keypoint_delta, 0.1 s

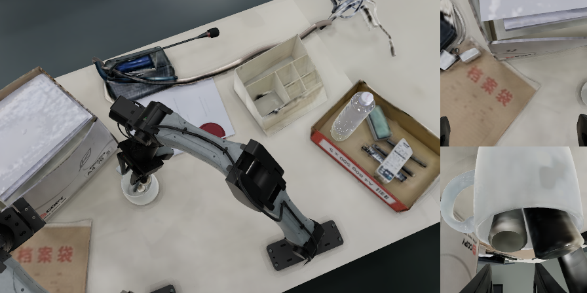R -226 946 241, -45 79 -42, 68 0 -73, 33. L -416 775 90, -27 90 33, 76 -1 65, 95. Camera 1082, 0 95 32, 100 0 0

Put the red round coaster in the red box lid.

R501497501496501503503502497 L500500500504500503497500497
